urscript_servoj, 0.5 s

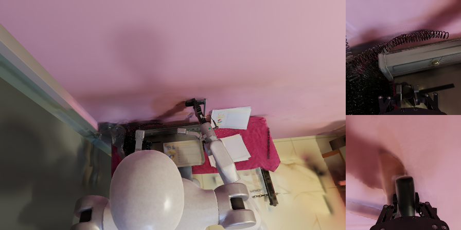R joints -14 25 -11 -114 -71 4 7, 494 -179 276, 96 26 -5, 4 6 100, 28. L joints 20 14 27 -114 -22 40 28, 366 113 75, 71 -9 -69, -13 -99 0, 22. Camera 17 -48 1237, 40 -2 -92, -9 -100 -2
servoj([-0.2489, 0.4438, -0.1838, -1.9843, -1.2409, 0.0686, 0.1161]) # right
rq_move(153) # right
servoj([0.3514, 0.2494, 0.4680, -1.9952, -0.3811, 0.6987, 0.4896]) # left
rq_move(177) # left

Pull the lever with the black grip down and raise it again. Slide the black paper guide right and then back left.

rq_move(198) # right
servoj([0.3143, 0.1533, 0.5535, -1.9444, -0.3383, 0.7122, 0.5528]) # left
rq_move(211) # left
